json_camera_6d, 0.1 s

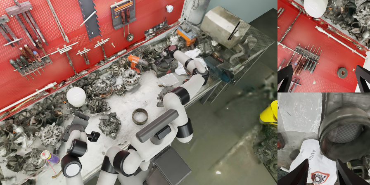R 225 -234 1380, 20 38 91, -57 -71 42, 40. L -304 138 817, -48 -23 85, -49 87 -4, 89. Camera 1232, 2 -51 -86
{"right": {"position": [0.225, -0.234, 1.380], "rotation": [-0.800, 0.595, -0.074, -0.567, -0.711, 0.417], "gripper": 0.040}, "left": {"position": [-0.304, 0.138, 0.817], "rotation": [0.728, 0.434, 0.530, -0.489, 0.871, -0.042], "gripper": 0.089}}

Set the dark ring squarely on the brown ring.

{"right": {"position": [0.239, -0.224, 1.403], "rotation": [-0.800, 0.595, -0.074, -0.567, -0.711, 0.415], "gripper": 0.040}, "left": {"position": [-0.304, 0.138, 0.817], "rotation": [0.728, 0.434, 0.530, -0.489, 0.871, -0.042], "gripper": 0.089}}
